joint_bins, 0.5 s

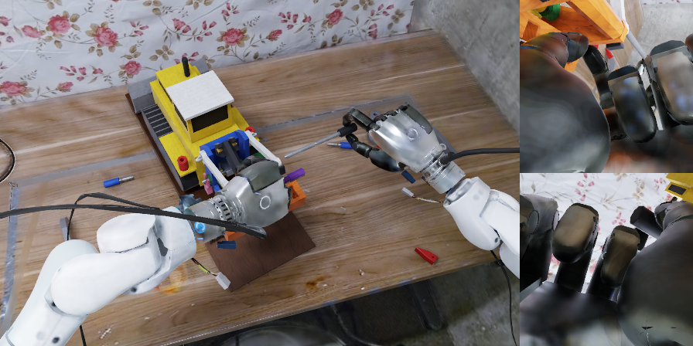R joints -78 -33 12 -112 -68 21 -23, 529 -222 248, 63 64 -43, -50 -8 -86, 14, tips 54 -142 239, 54 -166 239, 48 -134 149, 70 -130 139, 78 -143 115. L joints 39 48 28 -132 87 -42 -9, 448 -33 243, 65 -25 -71, 8 -91 40, 0, tips -18 152 230, -21 158 230, -7 147 143, 14 148 139, 24 161 123. Camera 64 92 893, 54 -16 -83, -29 -96 0

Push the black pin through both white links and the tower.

130 126 127 132 126 131 120 0 128 128 128 128 128 128 128 128 128 128 128 128 128 128 128 128 128 128 128 128 128 128 0 128 128 128 128 128 128 128 128 128 128 128 128 128 128 128
